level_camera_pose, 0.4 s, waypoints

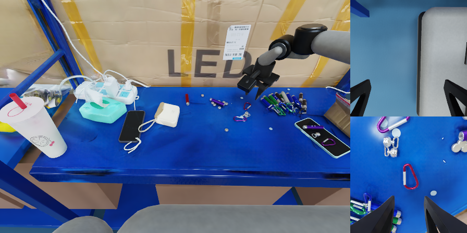R 281 402 506, -1 100 1, -67 -1 74, 36. L -228 834 11, 1 96 28, 100 -1 -1, 89. Base. Camera 459, -1 71 70, 100 1 0
R570601377499600501433499574036 L443709253501596528600499499089 B500500500

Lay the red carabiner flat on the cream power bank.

R571612378501600500432501574037
